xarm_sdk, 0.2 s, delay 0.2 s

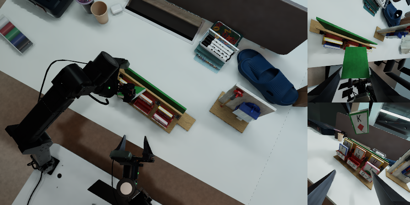R 265 20 151, 91 40 -8, 40 -84 36, 82. L 380 109 277, 26 -40 -88, 17 -88 45, 63. Camera 248 -73 1126, 17 10 -98, 48 -87 0
right.set_servo_cartesian([265.3, 19.6, 151.1, 102.5, -68.5, 102.1])
right.set_gripper_position(795)
left.set_servo_cartesian([380.0, 109.3, 277.5, 152.8, -9.2, 15.8])
left.set_gripper_position(610)

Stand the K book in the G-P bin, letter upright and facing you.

right.set_servo_cartesian([266.8, 21.0, 151.1, 100.1, -67.7, 101.4])
right.set_gripper_position(802)
left.set_servo_cartesian([343.4, 80.5, 250.9, 154.7, -1.1, 18.0])
left.set_gripper_position(489)
